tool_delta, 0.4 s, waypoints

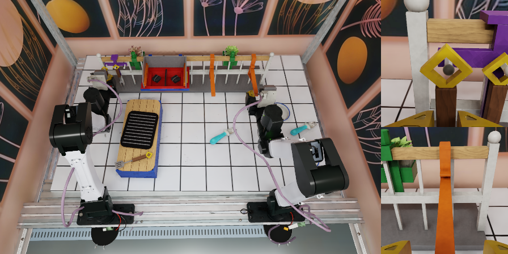R 260 779 578, 0 10 99, 100 0 0, 48. L -353 813 690, -1 2 100, 100 -1 1, 11. Camera 945, 0 88 48, 100 0 0

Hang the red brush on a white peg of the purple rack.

R500500500500500500501 L494499500500498499489
